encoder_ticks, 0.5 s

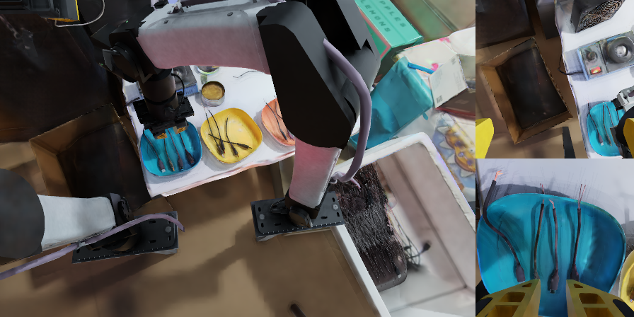R joints 52 105 78 -61 -2 35, 208 83 76, -1 5 -100, 30 -95 -5, 18. L joints 13 77 97 -83 6 12, 278 236 307, 48 0 -88, 0 -100 -1, 94. Camera -80 4 552, 39 -12 -91, -14 -99 7
2634,3247,2933,1359,2030,2442,18,2193,2926,3155,1107,2118,2182,94

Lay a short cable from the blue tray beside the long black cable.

2640,3272,2914,1365,2048,2452,18,2193,2926,3155,1107,2118,2182,94
